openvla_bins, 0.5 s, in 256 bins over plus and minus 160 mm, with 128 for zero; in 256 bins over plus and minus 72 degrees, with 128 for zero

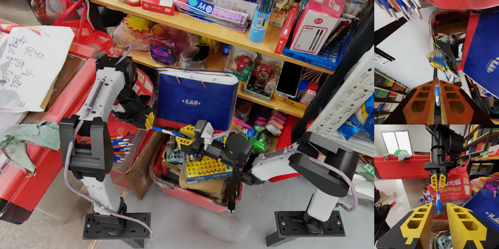R -18 34 871, -90 -38 20, 43 -79 44, 24. L -126 0 910, 38 61 70, 43 -78 46, 5. Camera 959, 0 -49 -87

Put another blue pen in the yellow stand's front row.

128 129 129 128 128 128 65 128 128 128 128 128 128 5
